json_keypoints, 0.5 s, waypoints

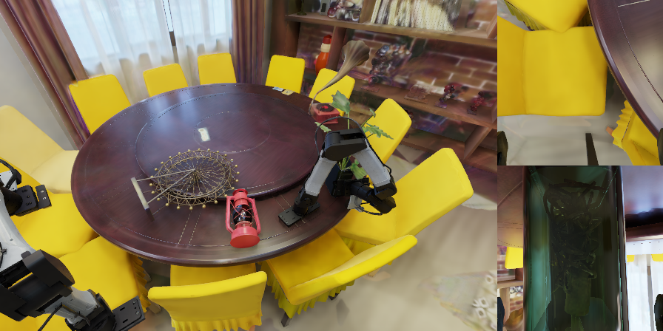R -42 -622 110, 79 -38 -49, 44 90 1, 98. L 270 449 330, 50 3 -86, 3 -100 -2, 98. Camera -424 159 861, 63 -42 -65, -56 -83 0
{"right": {"points": [-136.6, -576.2, 168.4, -68.6, -674.8, 108.9, -16.2, -568.9, 110.6]}, "left": {"points": [210.3, 445.7, 433.9, 272.3, 390.2, 329.2, 268.7, 508.3, 331.2]}}

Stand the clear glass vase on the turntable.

{"right": {"points": [-113.6, -586.7, 169.1, -47.3, -688.6, 113.4, 8.1, -584.2, 113.7]}, "left": {"points": [210.3, 445.7, 434.0, 272.3, 390.2, 329.3, 268.8, 508.3, 331.2]}}
